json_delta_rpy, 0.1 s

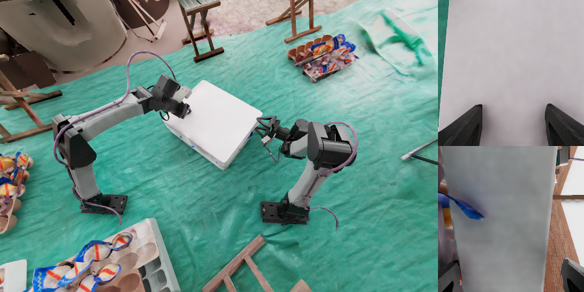R 379 -290 114, 44 90 -6, 3 5 100, 77. L 434 63 145, 44 -31 -84, -53 -85 3, 49. Camera -20 -137 788, 38 4 -92, 5 -100 -2

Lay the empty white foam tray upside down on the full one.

{"right": {"position": {"x": -1.7, "y": -7.2, "z": 0.6}, "rotation": {"roll": 0.0, "pitch": -0.1, "yaw": -0.1}, "grip": 0.87}, "left": {"position": {"x": 0.3, "y": 0.9, "z": -0.2}, "grip": 0.56}}
